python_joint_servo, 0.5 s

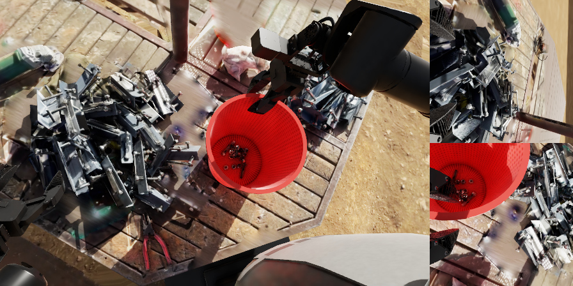R joints -50 -39 57 -116 -13 78 55, 413 -93 227, 1 37 -93, 96 -28 -10, 40. L joints 15 9 42 -111 -14 28 -68, 380 443 197, 75 -31 -58, -39 -92 0, 92. Camera 193 156 859, 20 -19 -96, -28 -95 13
right.servo_j([-0.866, -0.684, 1.001, -2.017, -0.234, 1.358, 0.964])
right.gripper.move(0.040)
left.servo_j([0.262, 0.155, 0.732, -1.939, -0.248, 0.497, -1.190])
left.gripper.move(0.092)

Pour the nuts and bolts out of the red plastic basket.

right.servo_j([-0.864, -0.693, 1.019, -2.001, -0.282, 1.329, 0.906])
right.gripper.move(0.000)
